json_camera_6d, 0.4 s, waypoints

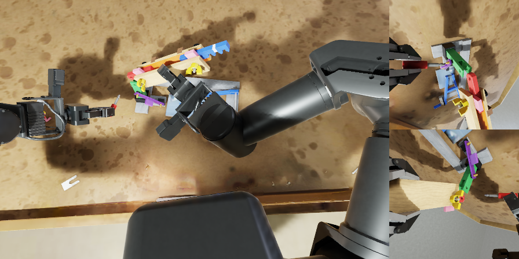R -75 -160 674, -52 -59 62, -54 -34 -77, 56. L -281 -58 751, 68 -13 72, 73 17 -66, 16. Camera 848, 0 -31 -95
{"right": {"position": [-0.075, -0.160, 0.674], "rotation": [-0.667, 0.730, 0.146, -0.537, -0.336, -0.774], "gripper": 0.056}, "left": {"position": [-0.281, -0.058, 0.751], "rotation": [0.039, -0.978, -0.207, 0.735, 0.168, -0.657], "gripper": 0.016}}

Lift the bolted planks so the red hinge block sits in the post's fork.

{"right": {"position": [-0.073, -0.159, 0.681], "rotation": [-0.661, 0.732, 0.165, -0.540, -0.311, -0.782], "gripper": 0.041}, "left": {"position": [-0.281, -0.058, 0.751], "rotation": [0.039, -0.978, -0.207, 0.735, 0.169, -0.657], "gripper": 0.000}}
